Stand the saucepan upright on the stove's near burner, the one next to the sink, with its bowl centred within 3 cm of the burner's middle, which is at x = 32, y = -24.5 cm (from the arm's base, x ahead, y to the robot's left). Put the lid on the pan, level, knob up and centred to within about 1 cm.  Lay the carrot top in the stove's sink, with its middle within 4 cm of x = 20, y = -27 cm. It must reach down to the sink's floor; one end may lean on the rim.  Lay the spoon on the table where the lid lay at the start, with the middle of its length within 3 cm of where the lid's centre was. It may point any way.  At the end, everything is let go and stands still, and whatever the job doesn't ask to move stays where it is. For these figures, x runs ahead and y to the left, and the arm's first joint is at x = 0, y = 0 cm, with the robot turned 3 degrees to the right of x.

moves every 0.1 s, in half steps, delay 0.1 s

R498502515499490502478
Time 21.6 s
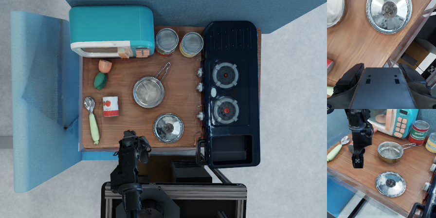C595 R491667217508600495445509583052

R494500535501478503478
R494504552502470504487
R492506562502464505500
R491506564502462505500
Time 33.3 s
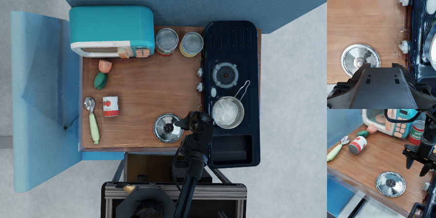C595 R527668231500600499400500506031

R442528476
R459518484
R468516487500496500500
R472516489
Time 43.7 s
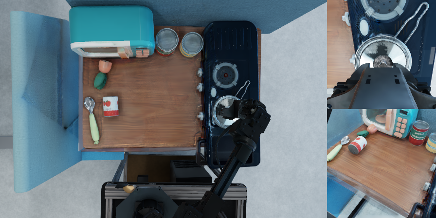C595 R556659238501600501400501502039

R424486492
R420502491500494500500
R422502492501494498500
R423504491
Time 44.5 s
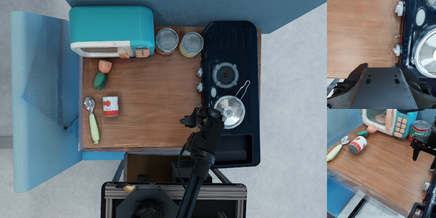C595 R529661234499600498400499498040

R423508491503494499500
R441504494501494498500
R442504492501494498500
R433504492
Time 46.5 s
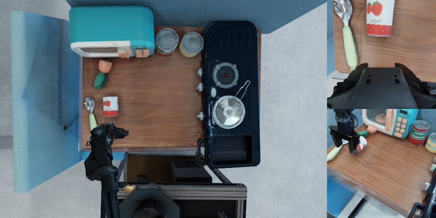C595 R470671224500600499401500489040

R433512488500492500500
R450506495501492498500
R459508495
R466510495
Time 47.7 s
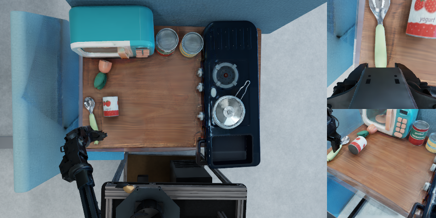C595 R456678222501600499401500485040

R496508500
R496502500
hold
R497498498
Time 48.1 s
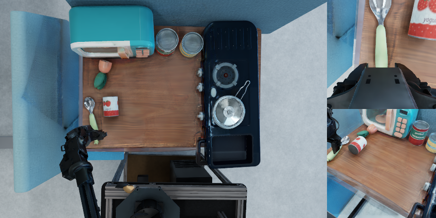C595 R456679222501600499401500485040

hold
R497498501
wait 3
R499520502
R498540503
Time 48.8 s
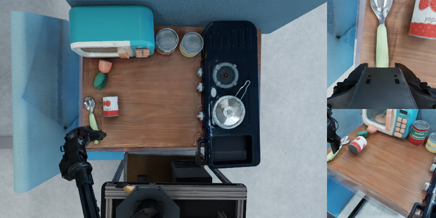C595 R455679222500600500401500485040

R502546501
R504540498
R502522497498500499460
R501508498498500499460
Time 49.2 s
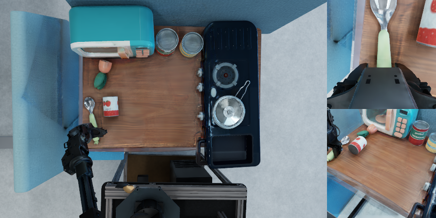C595 R455686223500600500401500485026

R503502499498500499474
R501502498500498500479
R501502498498500499479
R502502501500500500479
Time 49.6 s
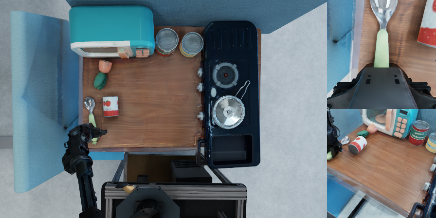C595 R454686223500600500401500485022

R501490498
R501476498
R499452502
R501434503
R498422503
R498420503
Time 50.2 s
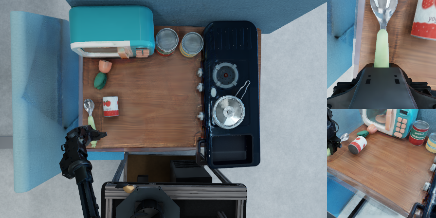C595 R456678221502600497401501485022

R498446508
R497478505
R502494501
R502494501
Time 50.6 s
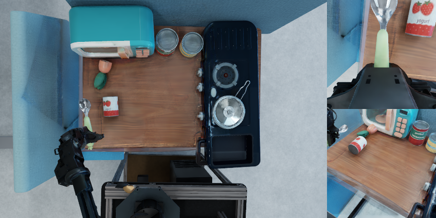C595 R455672222501600499401500485022

R501494503
R502494501
R502496501
hold
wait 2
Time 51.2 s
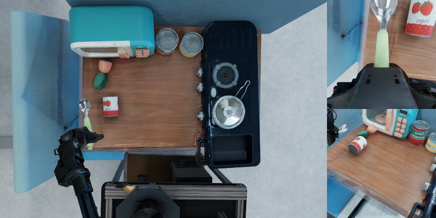C595 R455671222500600499401500485022

R514492499500496500490
R531486499498492499490
R552482502500490500490
R568482502502488501490
R561488498500494500490
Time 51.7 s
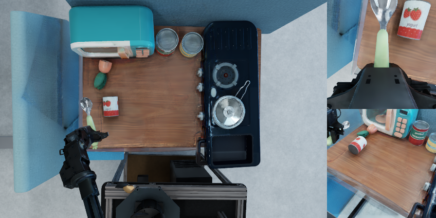C595 R463667223500600501403500475022

R560494500500494500490
R567502499500486500490
R579506499500488500490
R580512497500490500490
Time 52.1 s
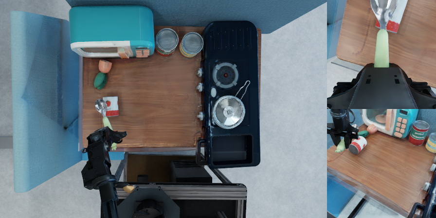C595 R476667222501600499406501465022

R577516498500490500490
R574518499500490500490
R547512499
R547512499499496502490
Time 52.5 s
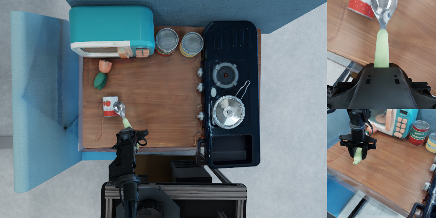C595 R489669221501600499409501459022

R560518500499488502490
R575524497500492500490
R549516498
R546516496497496501490
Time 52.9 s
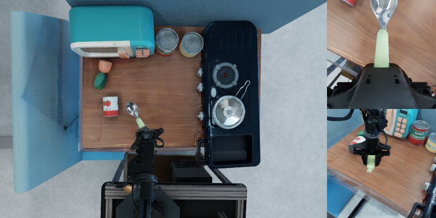C595 R500671222501600501413501451022

R560520495499488502490
R576526495499492502490
R549518495
R546520496498496499490
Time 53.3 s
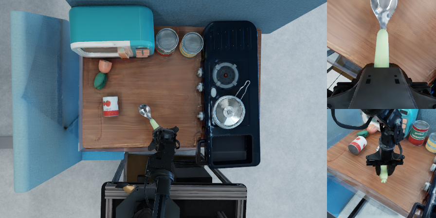C595 R511674221501600500417500444022

R551522499500490500490
R550524496499492502490
R532516495
R518520501
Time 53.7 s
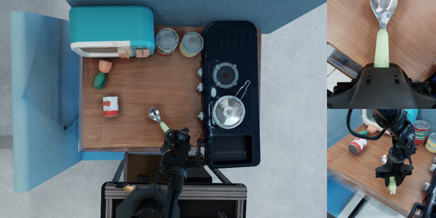C595 R518678219500600498422499437022

R512526502
R512528502
R511526501
R507520499
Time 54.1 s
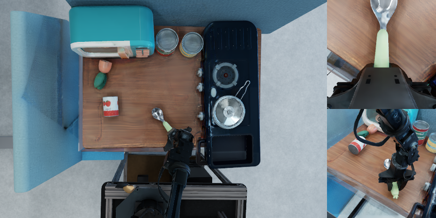C595 R520682219500600498422499437022

R504518500
R503518502
R500520500
R501520498
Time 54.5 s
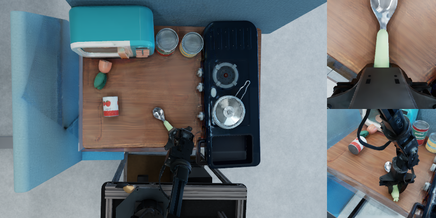C595 R521685219500600499422499438022

R501514498
R500508500500500500514
R500504500500500500514
R501504498500500500512
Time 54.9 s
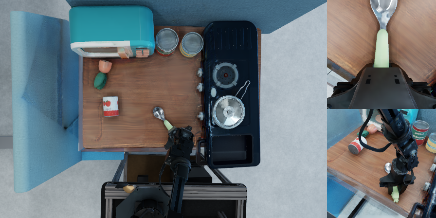C595 R521686220500600499422500438032

R500506500
R500504500
R499504497
hold
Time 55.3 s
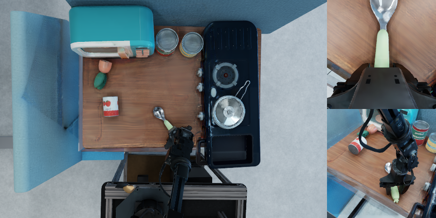C595 R521686220500600499422500438034

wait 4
R500482500
R502462501
R497434505500500500517
R494410510501500498517
R476414530506508497510
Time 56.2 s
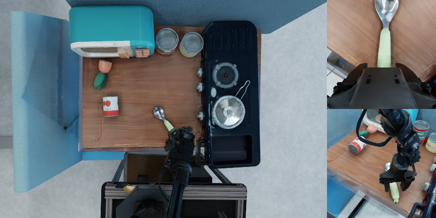C595 R520677220499600498422498437050

R458428545506516497500
R444460551505518498500
R441482552508520498500
R441496547505520498500
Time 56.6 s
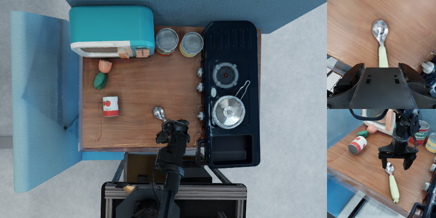C595 R512667229501600503413502452051

R440498549505520498500
R438504548503520499500
R441506547503520499500
R440506549503522499500
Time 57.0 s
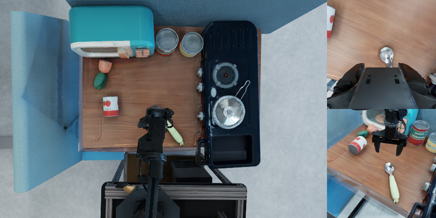C595 R501667239502600507405504468051

R441506547504522500500
R441504547505522498500
R439504546504522500500
R438506548504522500500
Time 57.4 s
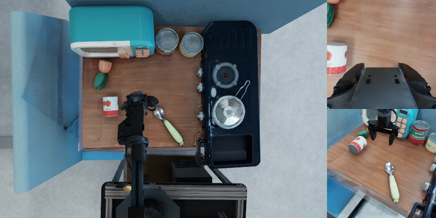C595 R490668249503599511401504487051

R442506545503522499500
R441508543502520501500
R439508546503522502500
R442508545504524500500
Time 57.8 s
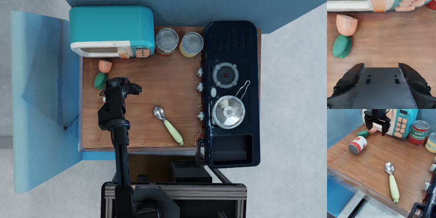C595 R479669260503599514400502505051

R443506544504522500500
R445506540504520500500
R452506535503518499500
R467508522500510500500
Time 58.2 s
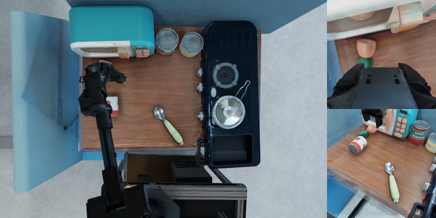C595 R469669268505598517402501521051

R476508518502510501500
R478508515502512501500
R479510513500510500500
R479506509501506498500
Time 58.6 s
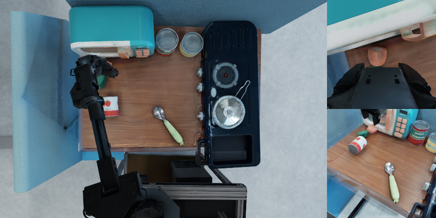C595 R465671272504598518404499528051

R489510503
R494514499500504500500
R498516499
R498516499
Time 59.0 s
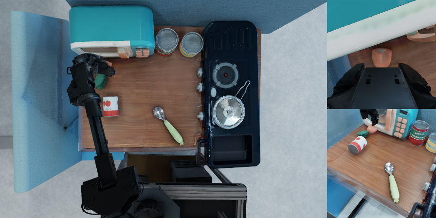C595 R464673273505598517404500530051

R498518499
R498510499
R498502499
hold
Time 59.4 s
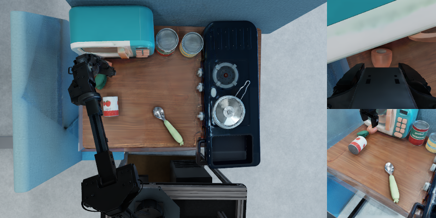C595 R464675273505598517405500530051

hold
hold
hold
R499518497
R496538495
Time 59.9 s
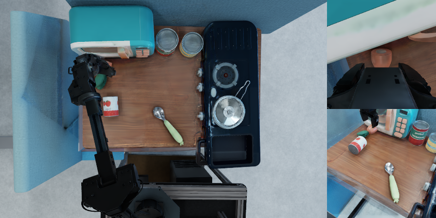C595 R464675273505598518405499530051

R496546495
R498552495
R499542497
R499534497
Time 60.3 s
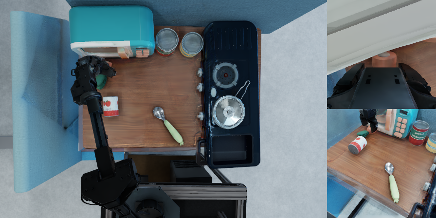C595 R463684273505598518405499530051

R501518498500502500460
R501506498500502500460
R499502497500500500462
R499502497498500499466
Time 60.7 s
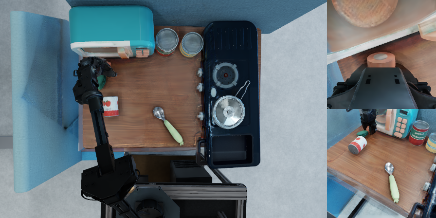C595 R463686273505598518405499531034

R498500499500500500466
R500504496498500499466
R501488498
R499476497
R500452500
R497434501
R497416505
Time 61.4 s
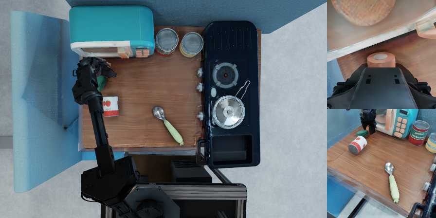C595 R464681272507598516405501532034

R498412503
R497442505
R496468507
R499490502
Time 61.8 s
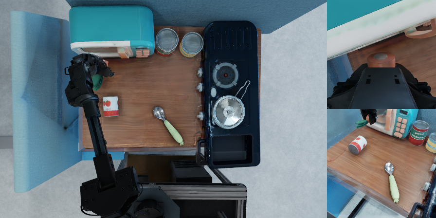C595 R464672272507598517405501532034

R499492502
R499494502
R498494503
R501494503
R499496502
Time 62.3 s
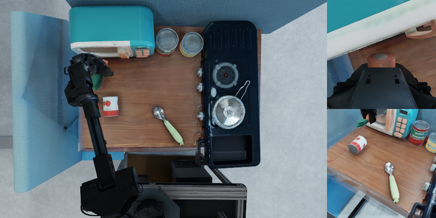C595 R463671272506598517405501532034

hold
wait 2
R514492492500504500490
R528484484498510499490
R543474474500516500490
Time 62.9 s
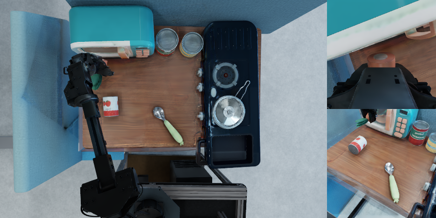C595 R464669272506598518405500532034

R559476465500520500490
R553480471500520500490
R553484468500520500490
R555488460501520498490
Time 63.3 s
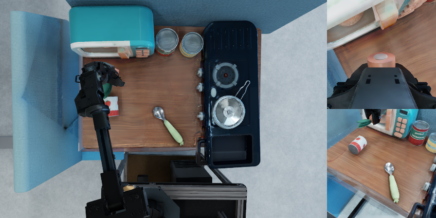C595 R473665264508599514410501543034

R561490454499522497490
R543492474501516498490
R542496471503516499490
R551502458501520498490
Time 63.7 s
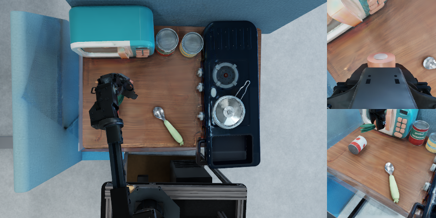C595 R482664257510599512415503553034

R559500448498522499490
R544496472501516498490
R544498472501518498490
R551502462501520498490
